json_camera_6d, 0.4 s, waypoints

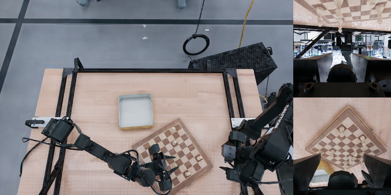R 307 238 841, -36 28 89, -22 90 -37, 79. L 117 276 885, 89 -10 44, -28 -89 37, 36. Camera 1069, 0 -39 -92
{"right": {"position": [0.307, 0.238, 0.841], "rotation": [0.904, 0.335, 0.266, -0.224, 0.900, -0.374], "gripper": 0.079}, "left": {"position": [0.117, 0.276, 0.885], "rotation": [-0.351, 0.453, 0.820, -0.284, -0.886, 0.367], "gripper": 0.036}}

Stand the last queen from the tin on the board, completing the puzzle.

{"right": {"position": [0.307, 0.238, 0.841], "rotation": [0.904, 0.336, 0.265, -0.225, 0.899, -0.375], "gripper": 0.079}, "left": {"position": [0.072, 0.239, 0.877], "rotation": [-0.360, 0.420, 0.833, -0.198, -0.907, 0.372], "gripper": 0.045}}
